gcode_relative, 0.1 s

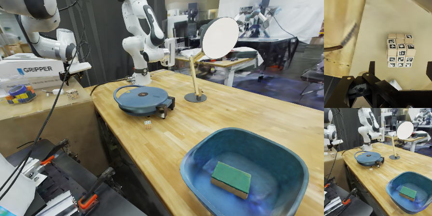R 517 631 138, 3 42 -91, -100 3 -2, 77. Camera 65 -417 423, 72 51 -48, 55 -84 -6

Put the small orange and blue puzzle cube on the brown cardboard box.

G91 G1 X-0.3 Y-14.2 Z0.9 A-0.4 B0.5 C-1.0 S78.0
